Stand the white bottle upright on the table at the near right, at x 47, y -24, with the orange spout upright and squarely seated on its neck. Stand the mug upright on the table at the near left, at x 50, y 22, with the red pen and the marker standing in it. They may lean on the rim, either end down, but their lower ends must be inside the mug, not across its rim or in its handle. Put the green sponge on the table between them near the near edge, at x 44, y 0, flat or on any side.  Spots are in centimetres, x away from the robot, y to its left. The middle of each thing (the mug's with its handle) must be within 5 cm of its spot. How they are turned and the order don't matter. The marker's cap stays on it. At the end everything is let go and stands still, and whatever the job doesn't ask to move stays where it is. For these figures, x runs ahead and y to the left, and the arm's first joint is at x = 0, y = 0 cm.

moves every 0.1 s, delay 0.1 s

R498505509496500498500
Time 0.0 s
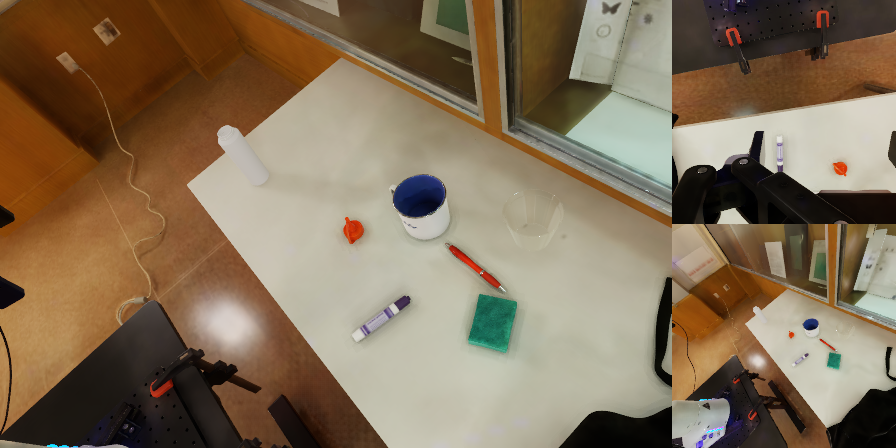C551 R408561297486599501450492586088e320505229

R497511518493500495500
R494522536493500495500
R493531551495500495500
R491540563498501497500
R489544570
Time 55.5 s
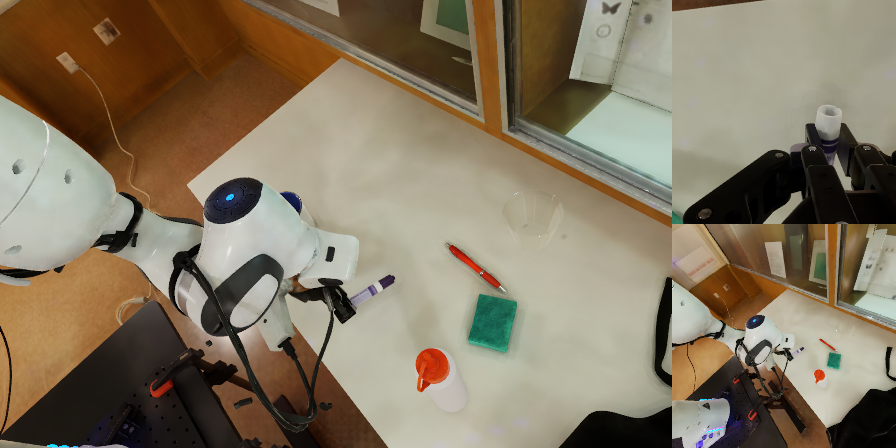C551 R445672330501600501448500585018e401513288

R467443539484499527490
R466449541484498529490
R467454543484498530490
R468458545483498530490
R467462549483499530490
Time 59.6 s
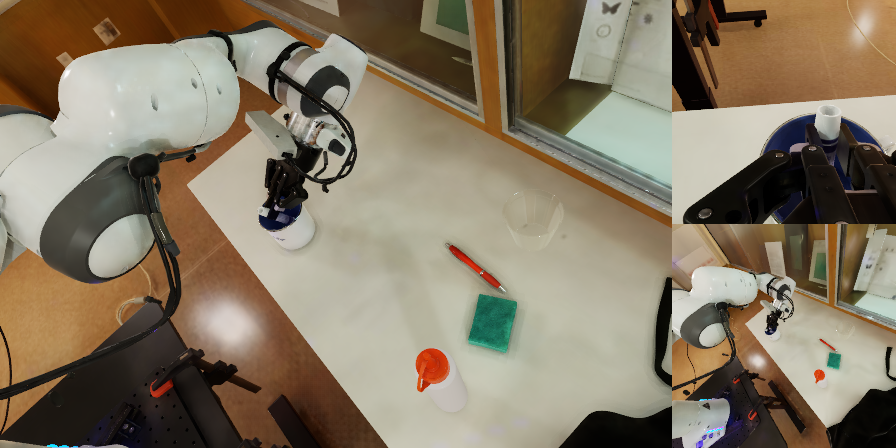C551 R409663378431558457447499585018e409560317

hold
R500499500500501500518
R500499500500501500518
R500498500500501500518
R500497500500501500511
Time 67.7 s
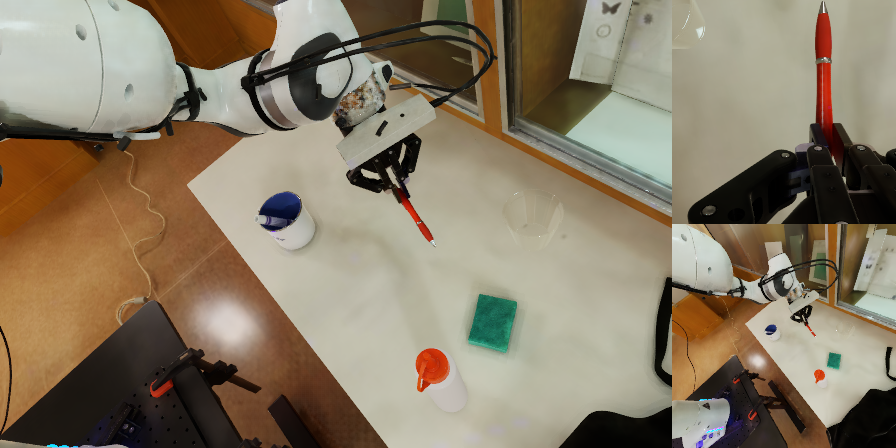C551 R476653366511597479406503466012e409526296

R441458507527542507490
R440459507528543504490
R440460505527544500490
R439460504526545497490
R439461504525545493490
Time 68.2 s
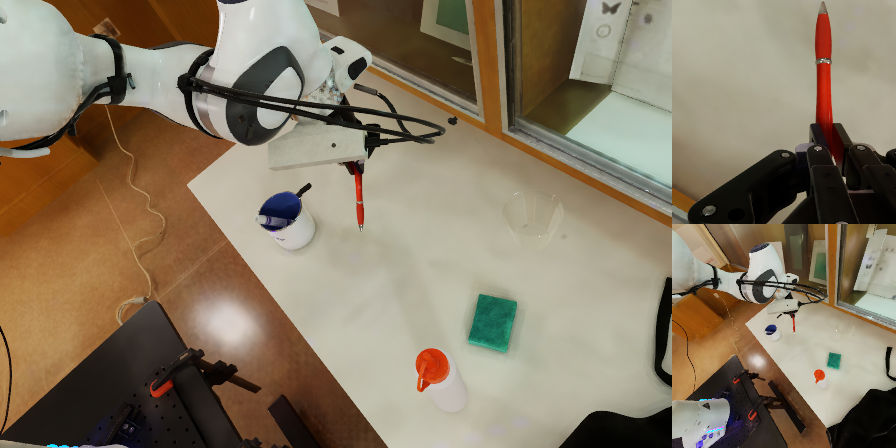C551 R460640375504599513402501521012e400512287

R444465501521541491490
R454472497516532493490
R465477495511525492490
R474479496509521493490
R481483496507516494490
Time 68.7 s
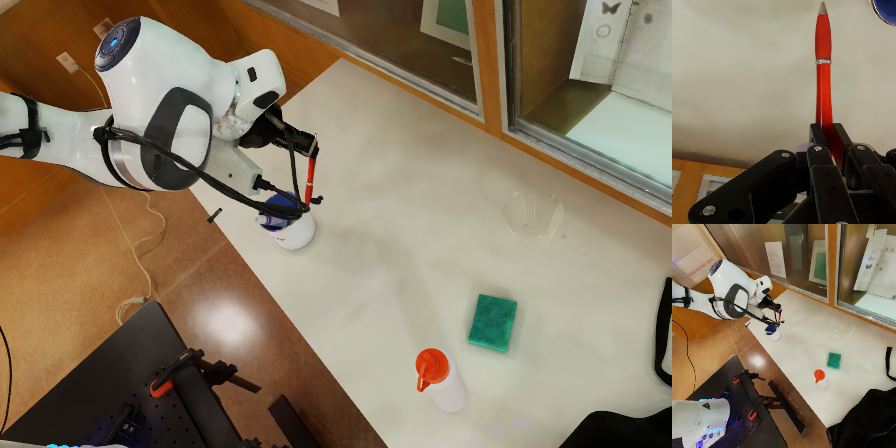C551 R445630381525592531421500561012e383502286

R480485500506515495490
R481486501506515495490
R483486501506515495490
R480485504506517493490
R482482508507519491490
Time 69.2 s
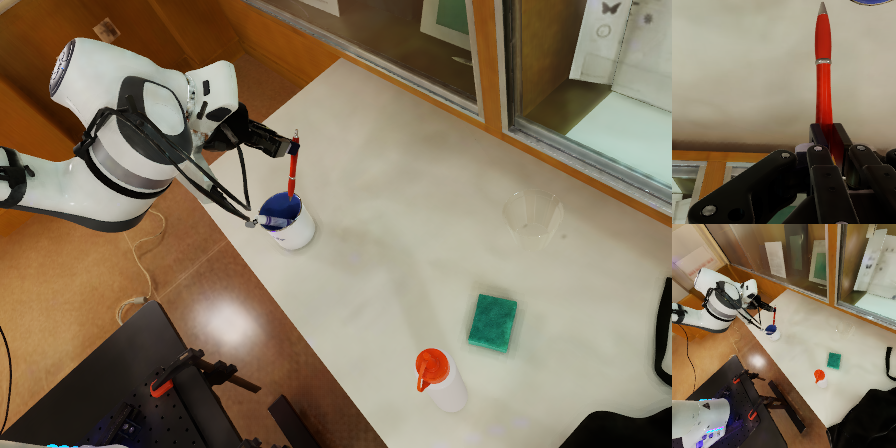C551 R437627382537587533434500575012e374499288

R477479514508526486490
R483479514507523487490
R477480517507524485490
R473482517507525483490
R473495514505520486490
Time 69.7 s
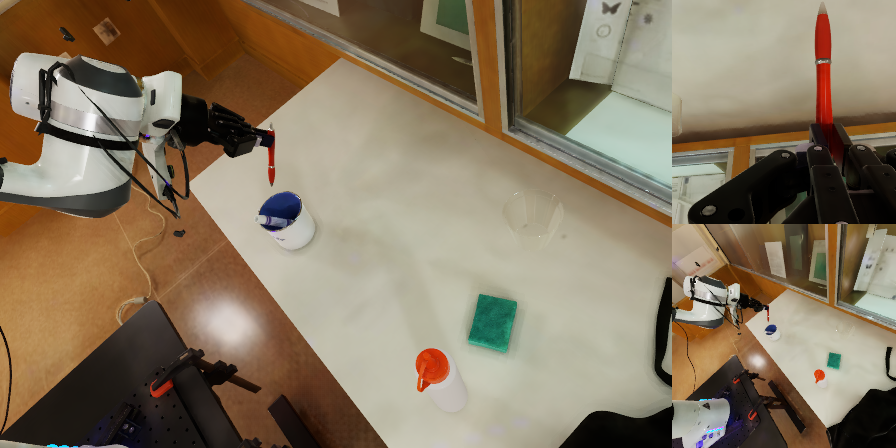C551 R427623388556578527457499590012e366499290

R473508513503513490490
R487523507501507494490
R500532502499504496490
R508537500499503496490
R508538501499502497490
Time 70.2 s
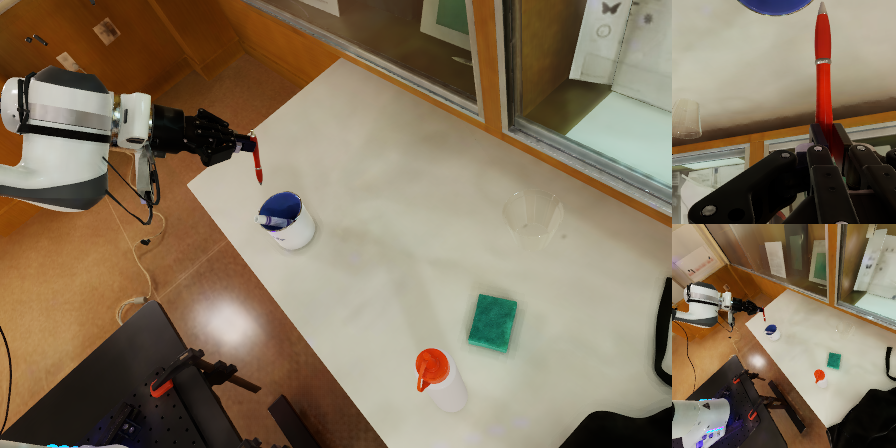C551 R418629391565572522470498595012e360501296

R506539501
R503539501
R501540500e507520526
R499540499e507520525
R499540499
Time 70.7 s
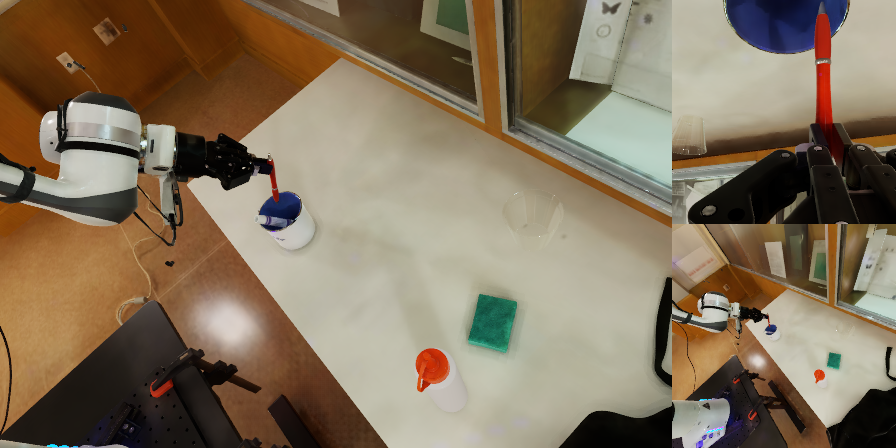C551 R419644389567571521471499596012e360508306

R500540498
R501534500
R501529502
R501520504
R501514505
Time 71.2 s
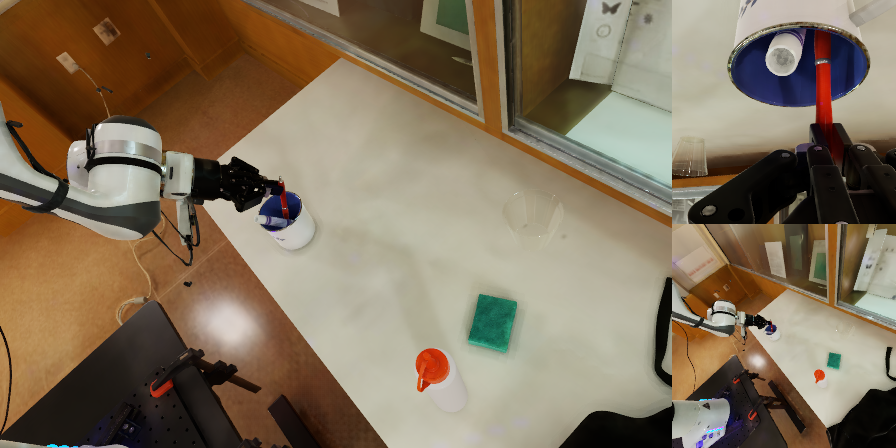C551 R418657387568571520472500596012e360514314

R501507505
R501503504
R501501503
R501500502
R501501502
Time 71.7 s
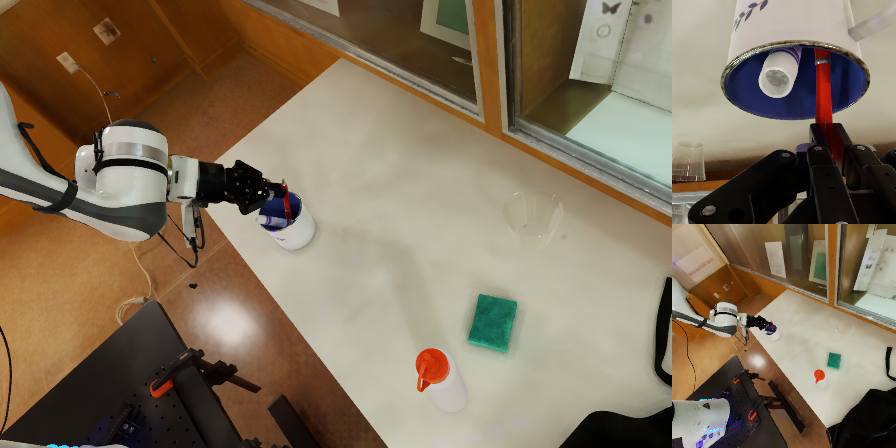C551 R418659388568570520471500596012e360516316

hold
hold
hold
hold
hold
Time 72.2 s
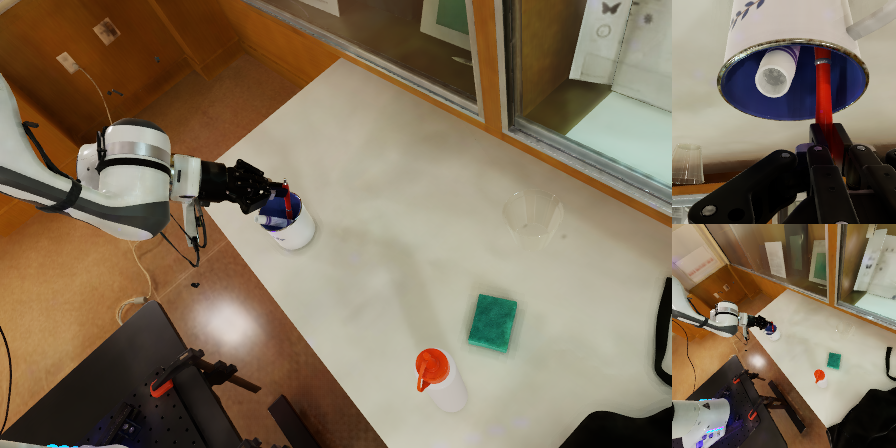C551 R418660389567571521471499596012e362516316

hold
hold
R500498499499499499519
R500497499499499499519
R500497499499499500519
R500496499499500500511
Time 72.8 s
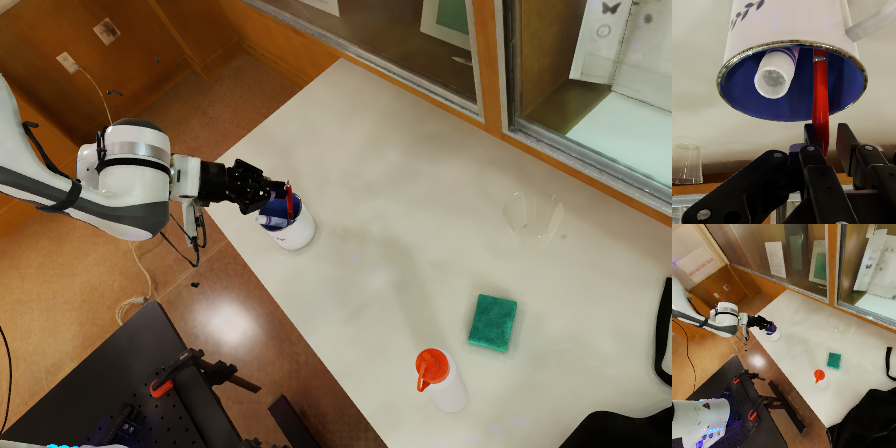C551 R418660389567571521471500596025e362516316

R497489498
R494482497
R490472495
R487465491500500501500
R496465479498498504500
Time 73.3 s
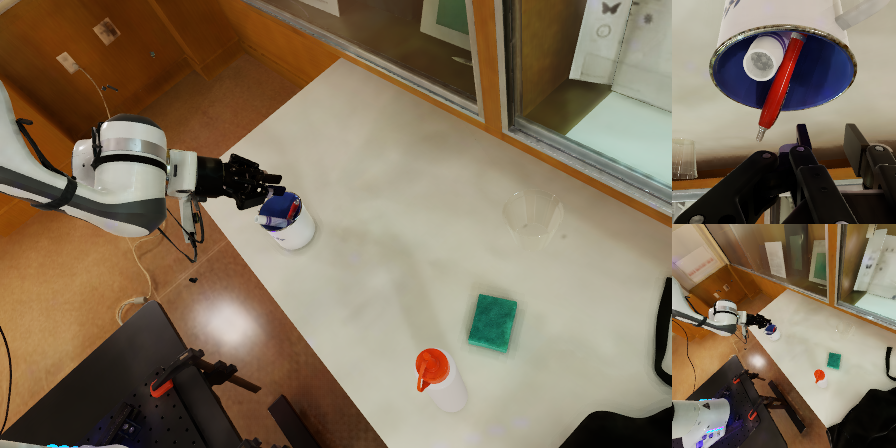C551 R417656390567571522469500595031e362515314

R506467468497496507500
R525477454494492512540
R542485444493489516540
R553493439491486518540
R556498439490485519540
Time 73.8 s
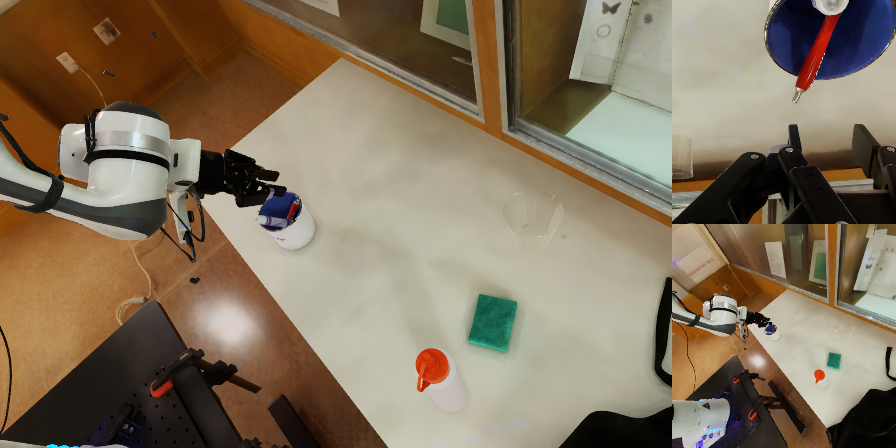C551 R424649381556579525459500591047e368507305

R544502450491486517535
R534503465493488513526
R522507479494491510517e528501485
R516510483494492508507e531500479
R511509483495493507500
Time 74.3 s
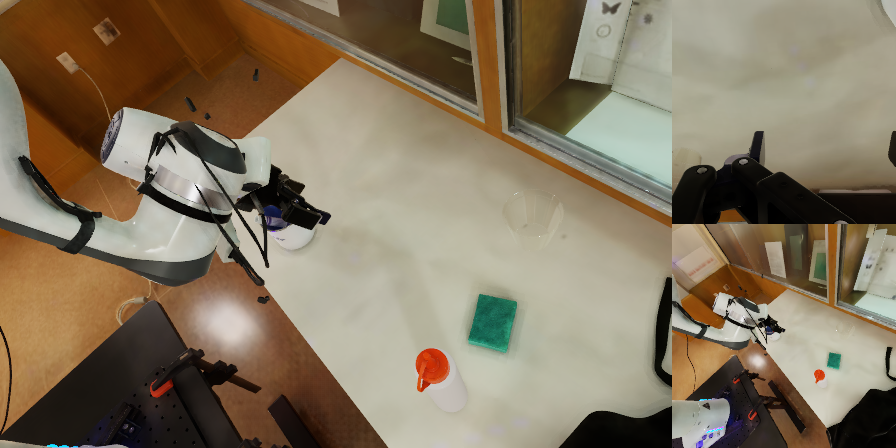C551 R442649365536590524444500583088e381507297

R517509477494493507500
R520507473493493508500
R526509467490491510500
R521508469490492510500
R528513463488489512500
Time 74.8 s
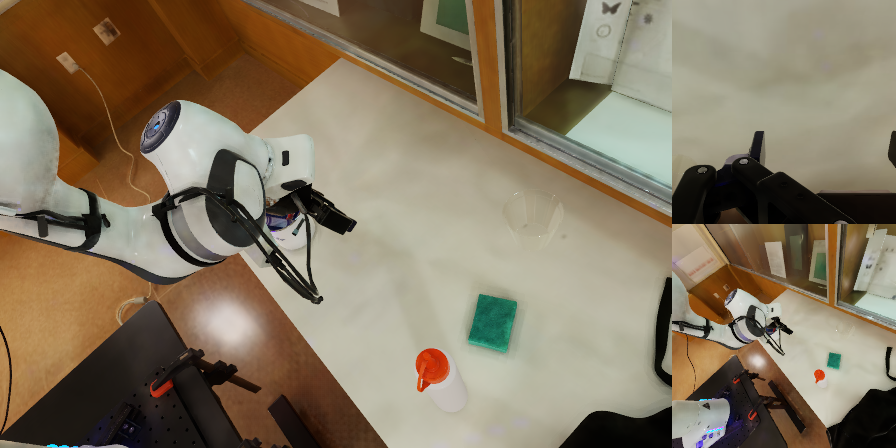C551 R452651359525595522435499576087e395508286

R535518460485486515500
R544523459483483517500
R549526461483483518500
R550530463483483518500
R548532466483484518500
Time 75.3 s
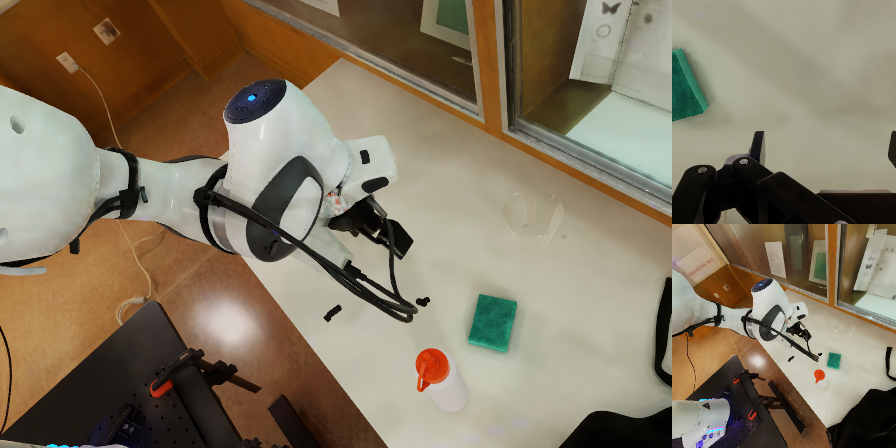C551 R470654341509600504421504561087e408513272

R548534468483484517500
R548535469484485516500
R550539467485487514500
R552542465485488512500
R546544470488492508500e529558521
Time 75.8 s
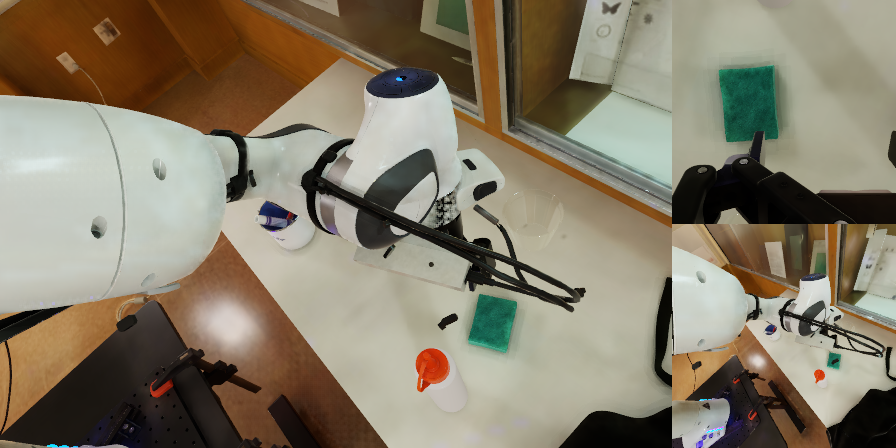C551 R491662325494599485410501544087e422528270

R538544477492495505500
R522537488494498504500
R509529495495499503500
R501518500495499503500
R496510502495499502500
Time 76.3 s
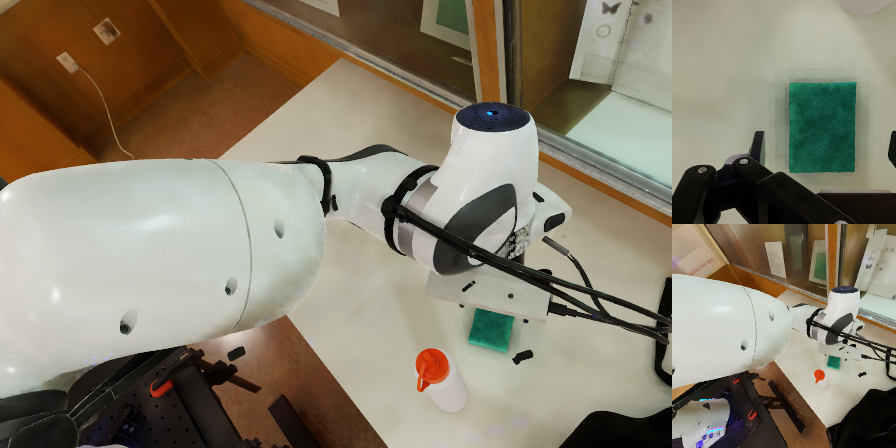C551 R505674316491598481408500539087e429542272

R494506501495499502500
R492505500495499502500
R491505499495500502500
R491506498495500502500
R492505500496500502500
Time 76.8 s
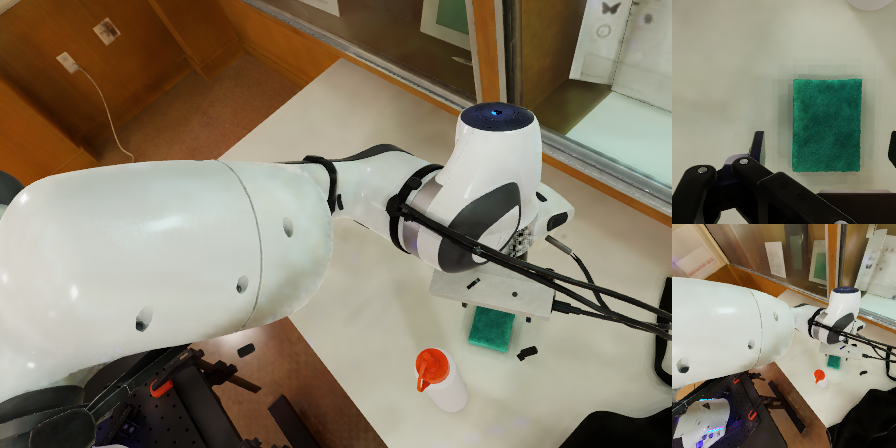C551 R505675317491597479408500538087e430544273

R495504501497500501500
R497502501
hold
hold
hold
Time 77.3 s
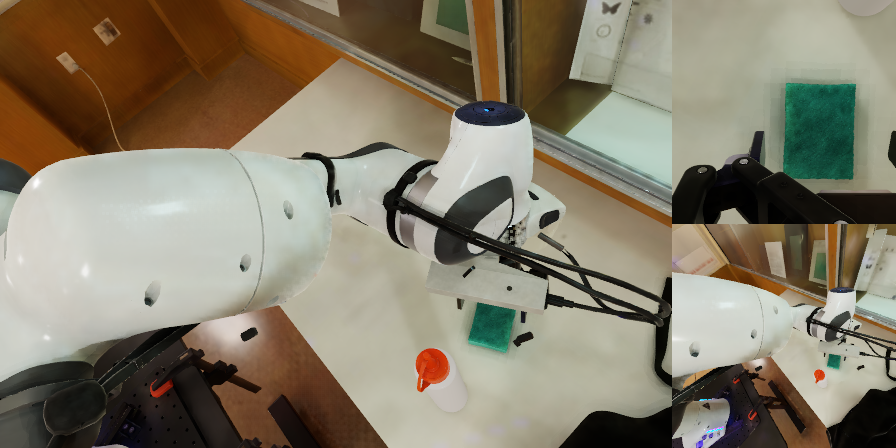C551 R503676317490596475407500537087e429545275

hold
hold
hold
R498509500
R499519499
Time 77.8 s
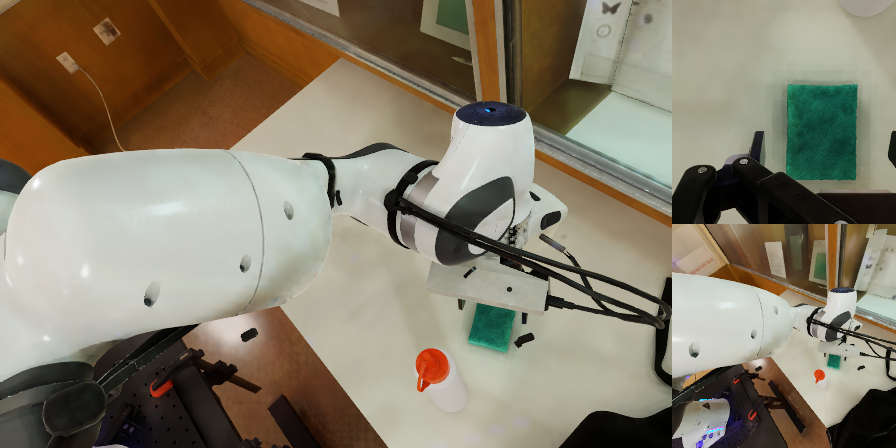C551 R504676316490596475407501538087e430545275

R499524499
R501526500
R504521501
R506515503
R507509504502498498495
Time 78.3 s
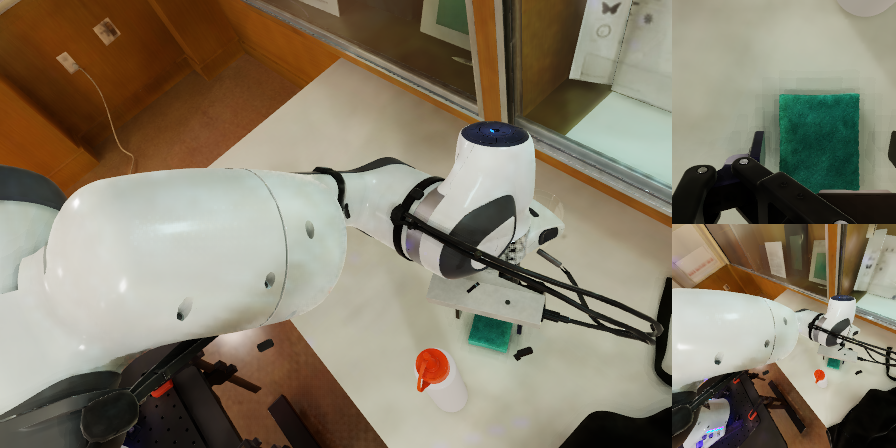C551 R501683315487596475408498539087e431549275

R507505504502498498495
R507503504501498497492
R506502504501498498500
R505502504501498498492
R505503503501498498495
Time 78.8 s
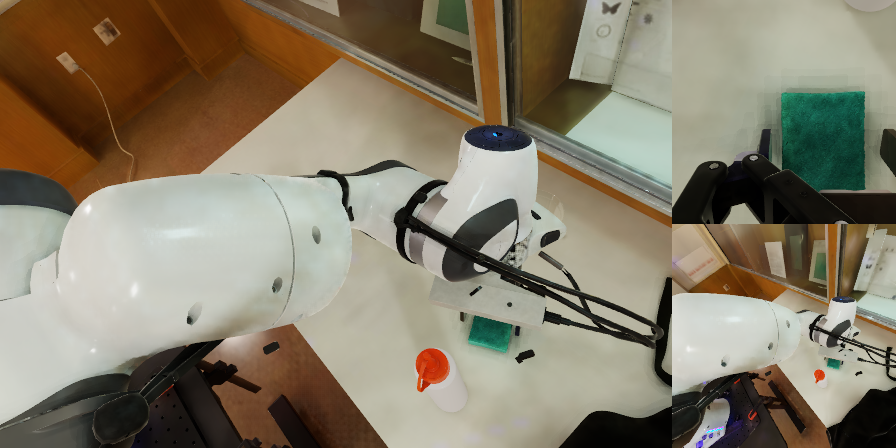C551 R502684315487596475408498539078e431550275

R504503502501498498492
R504502501501498498495
R503501499500498499460
R501499498500498499460
R500499498500499500460
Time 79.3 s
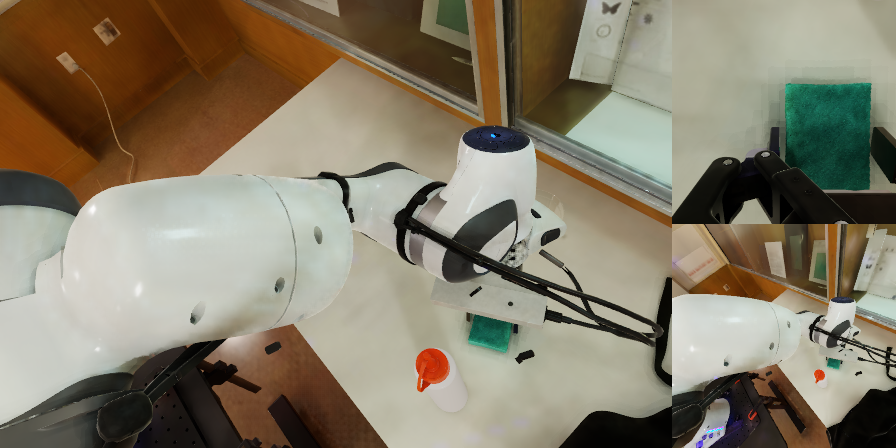C551 R503685316489597477408499539062e431550276

R500499499500499500460
R499499499500499500460
R499499499500500500460
R499489499500500500460
R499479499
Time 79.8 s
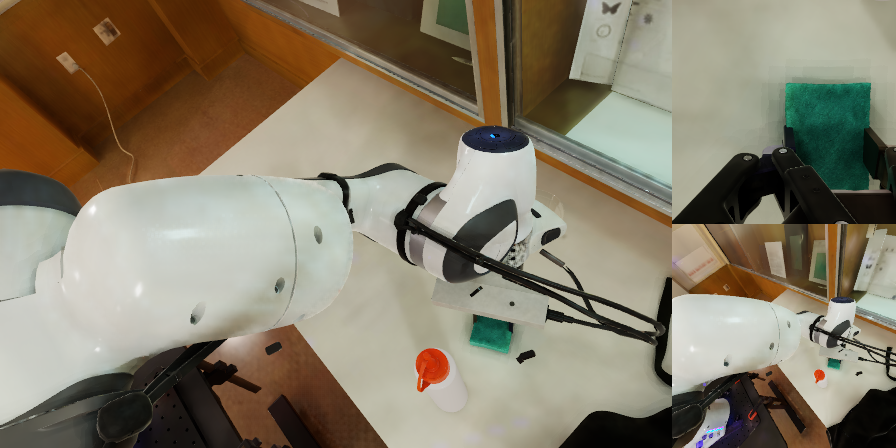C551 R504685316490597476407500538049e431550276

R488471501
R477465503
R450466508
R429469513
R412474515
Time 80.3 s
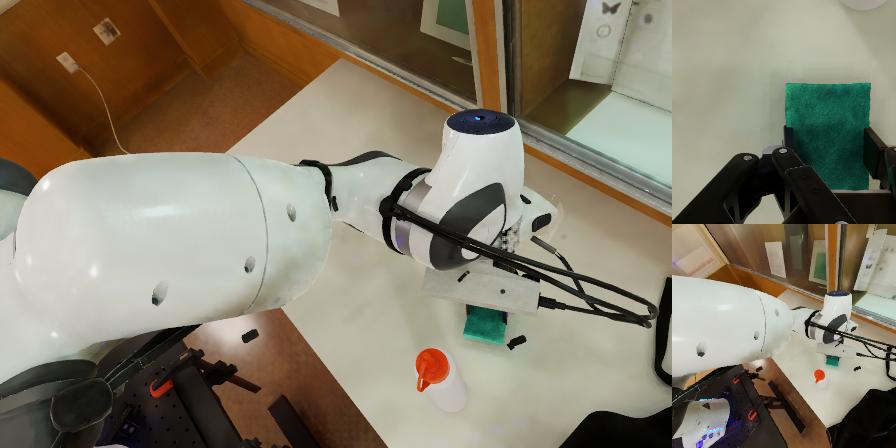C551 R500678319491597476407500536049e429543276

R403478514
R401482512499503500490
R401484511499503500490e463449508
R403487510499503499490e463455511
R405490511499503499490
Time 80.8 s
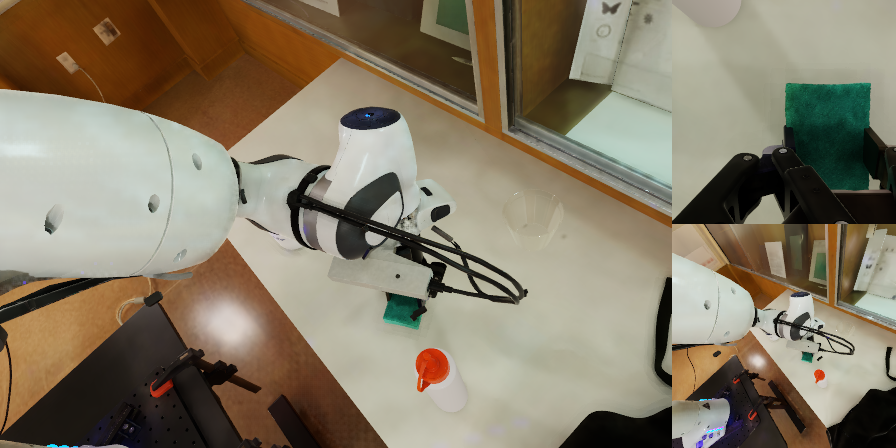C551 R468675327489597477406498535049e420528277

R413495509499503499490
R422499508499503499490
R446505504499504498490
R466510501499504498490
R486513498499503498490
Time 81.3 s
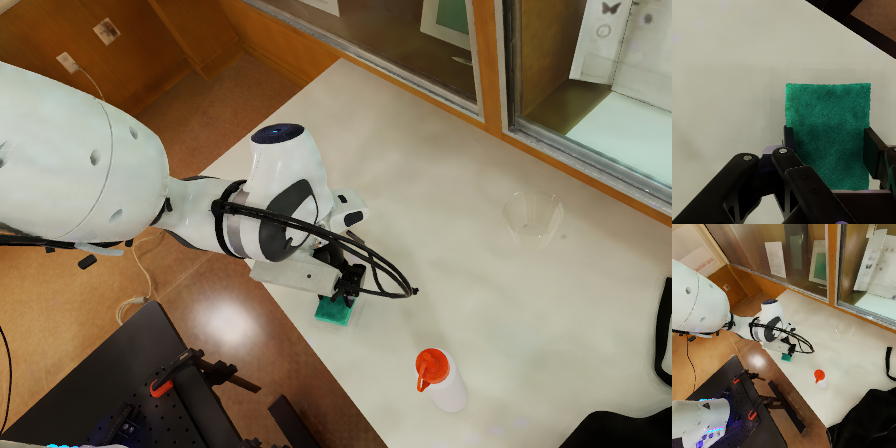C551 R439678333489596476406498535049e413522283

R496515497500503498490
R500515499500503498490
R500514500500503499490
R500511502
R501508504
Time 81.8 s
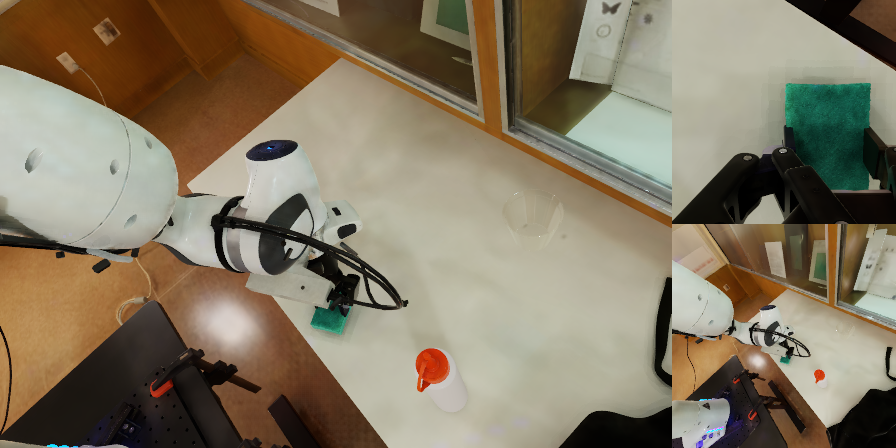C551 R436683331489596476407498536049e414523285

R503506505500502498490
R503505505500502498490
R503503505500502498490
R503502505500503498490
R503501504499503498490
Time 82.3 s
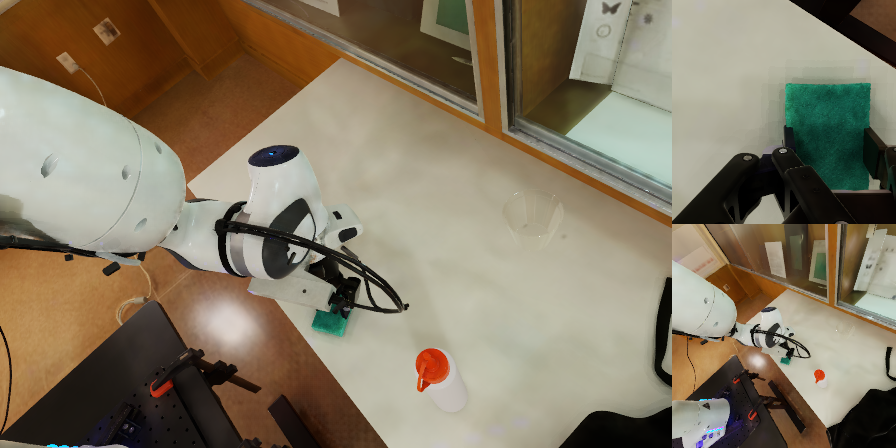C551 R436684331489597476406498535049e415525286

R503501504499503498490
R503501504
R502501504
R501501502
hold
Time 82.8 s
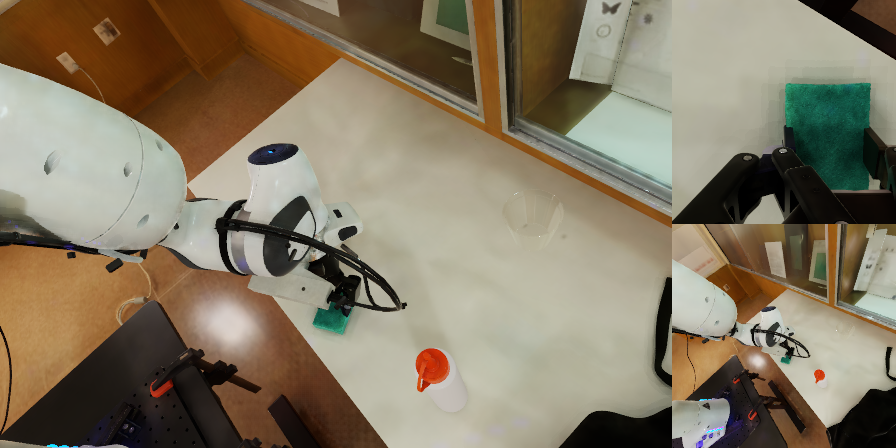C551 R436685332490597477407500537049e415525286

hold
hold
hold
hold
hold
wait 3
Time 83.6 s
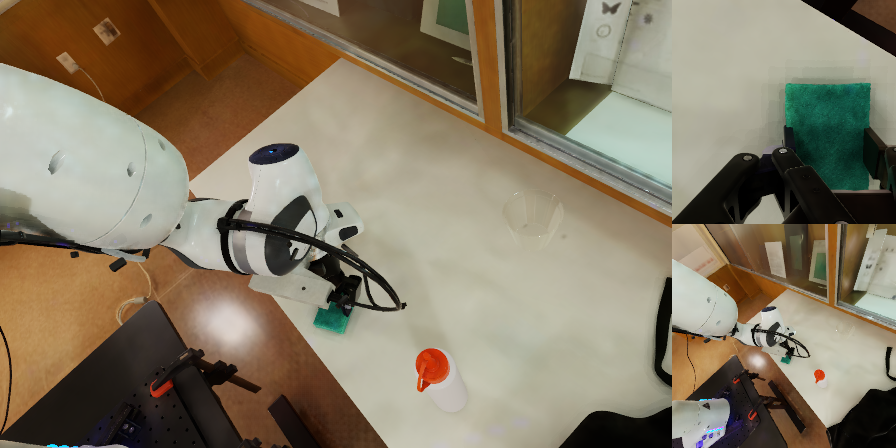C551 R436685332490597476408500538049e415526287

R500498500500500500532
R500498500500500500532
R500497500500500500532
R500496500500500500525
R500489500500500500516
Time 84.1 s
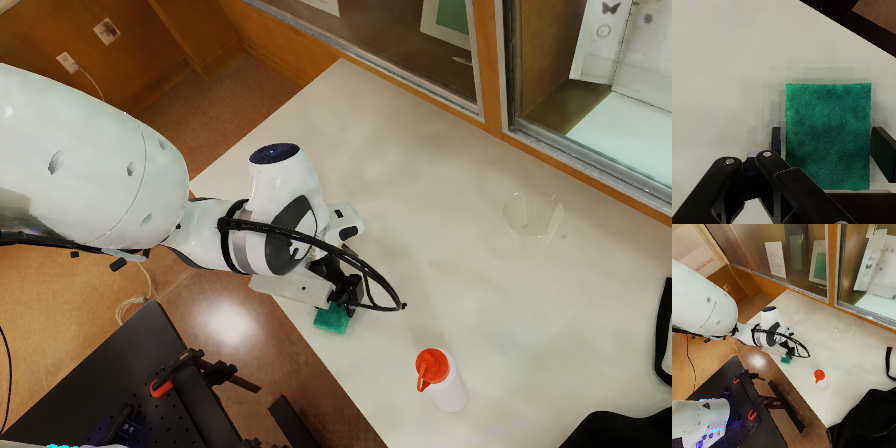C551 R436685332490597476408500538070e415525286

R500481500500500500506
R497467499502501500500
R494455498503502500500
R487437493505504500506
R482424487506506500506
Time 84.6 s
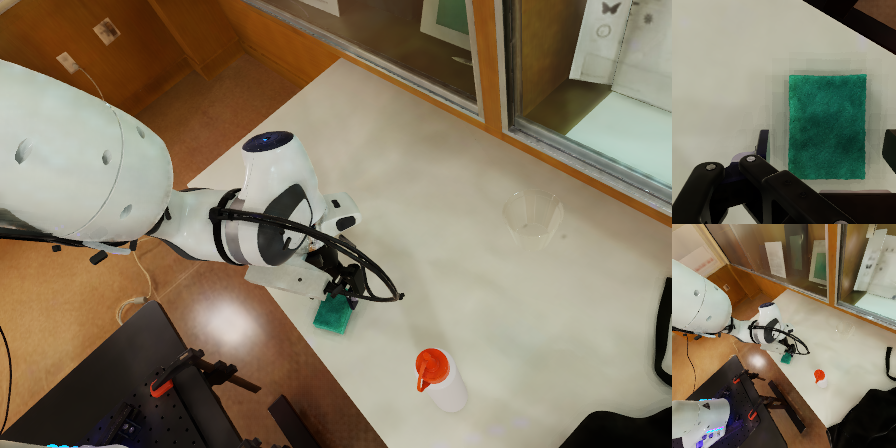C551 R438679334492597477408501539082e411521284

R478413482508507498505
R476409477508507497500
R475408474508507496500
R475410472508507494500
R477411470507507493500
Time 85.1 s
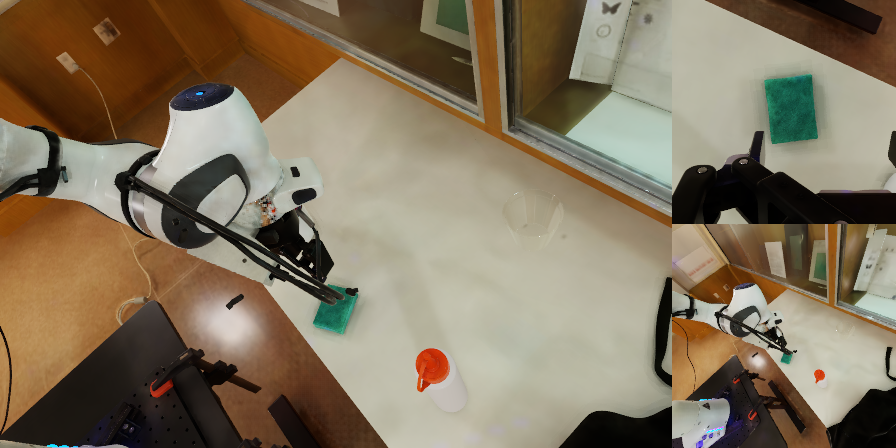C551 R432650334490599489413497549088e390502274

R479412468506507491500
R481413469505507490500
R481414472506506490500
R483425477505504492500e390510471
R485437481505502493500e415514472
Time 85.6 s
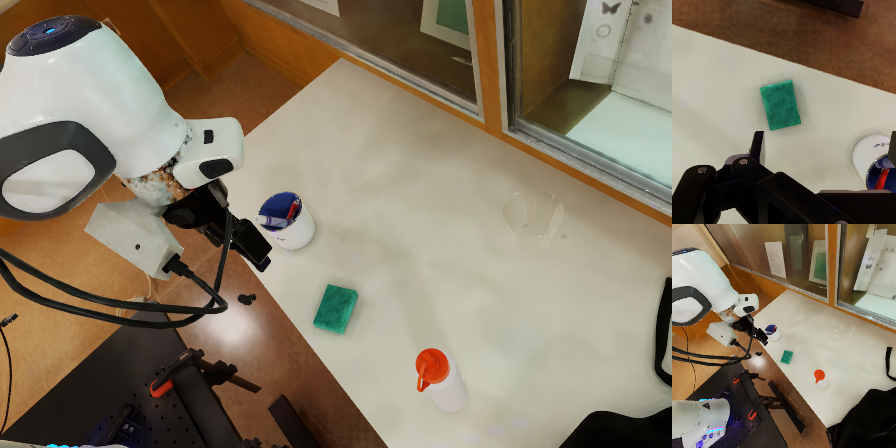C551 R425619328495600496418498558088e348492269

R488457485504501496500
R491474490504500498500
R494488494504499500500
R496496496503499501500
R497500498503499501500
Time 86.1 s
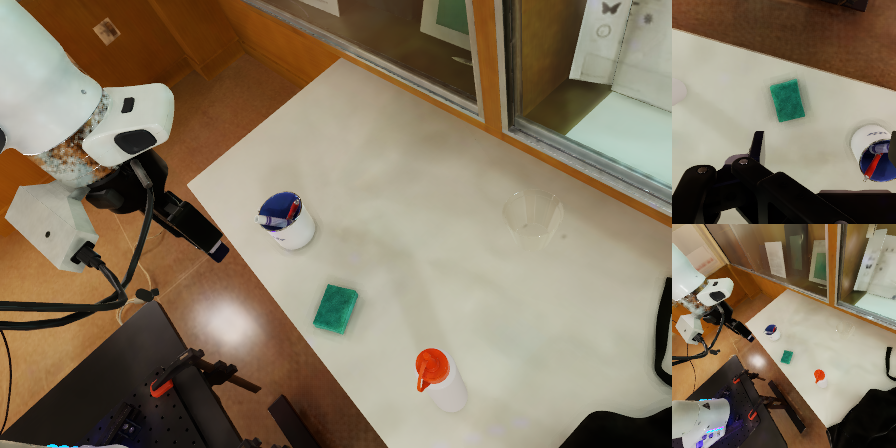C551 R422604323501600497420502560088e328496262

R498501499503499501500
R499501500504499501500
R499500500504499501500
R500500500503499500500
hold
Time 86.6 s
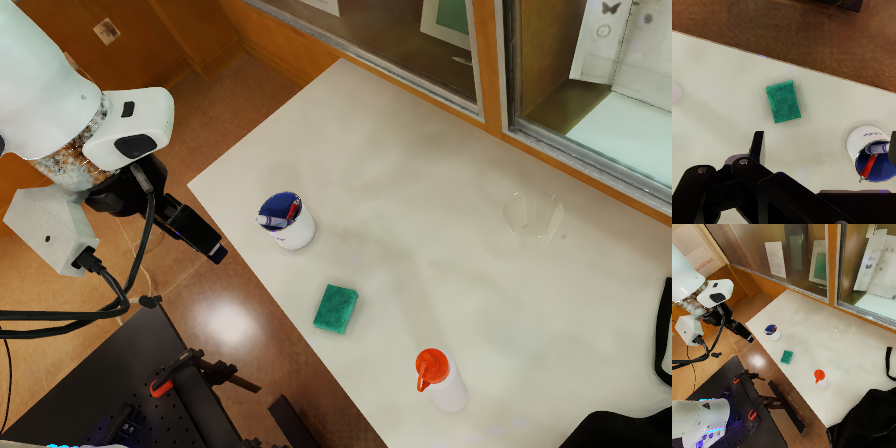C551 R421605323499600499420500560088e328496262

hold
R502500499
R502500499
R503500500
R503501500
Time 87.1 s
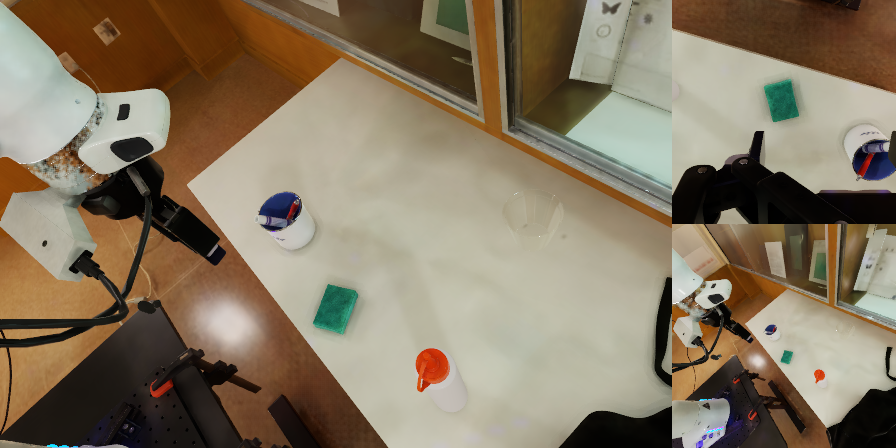C551 R420604323499600500419499559088e326496261

R503501501
R502501501
hold
hold
hold
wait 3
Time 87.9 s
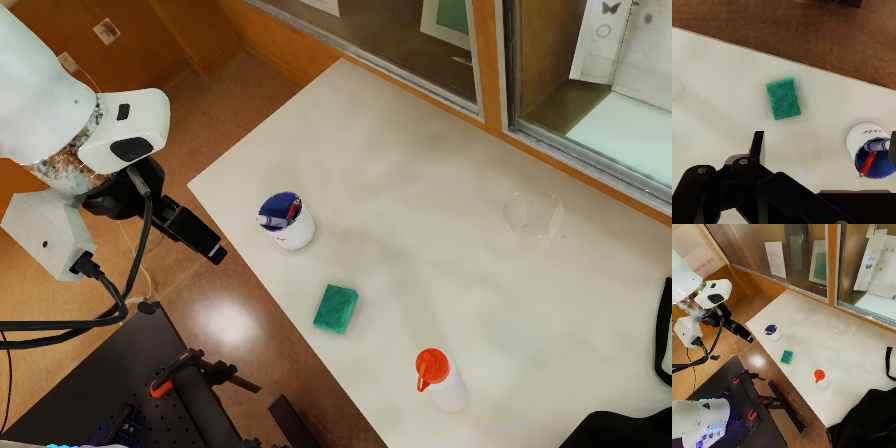C551 R421604323500600500419500559088e326496261

hold
hold
hold
hold
hold
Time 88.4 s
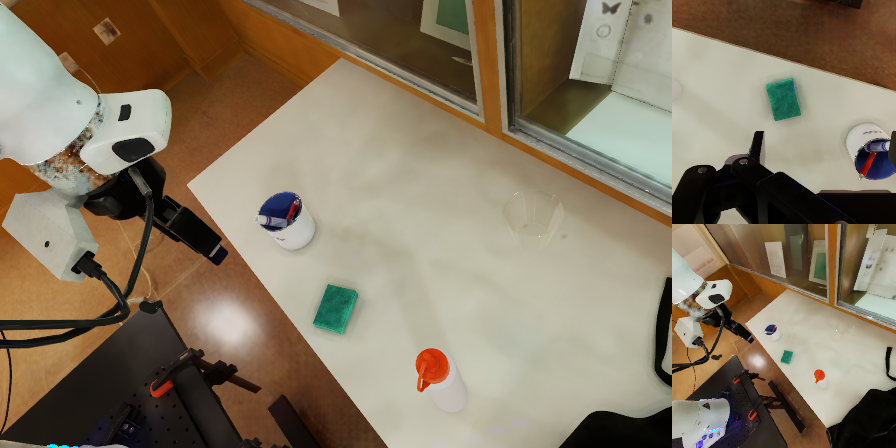C551 R421605323500600500419500559088e327496262

hold
hold
hold
hold
hold
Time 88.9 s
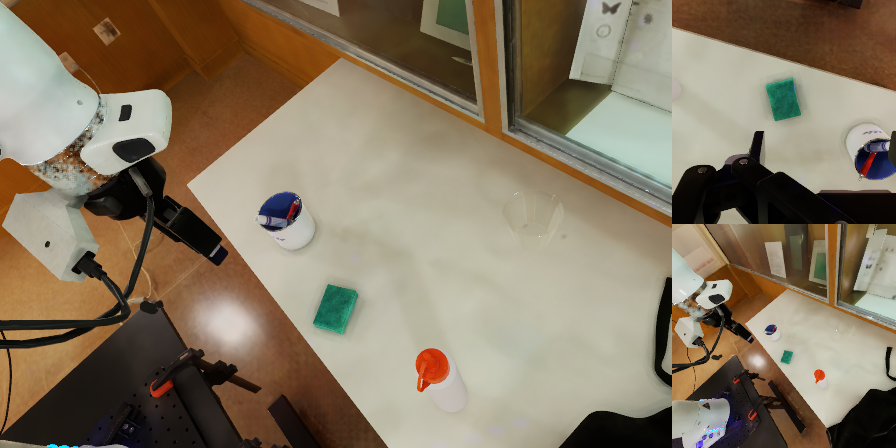C551 R421605323500600500419500559088e327496262

done
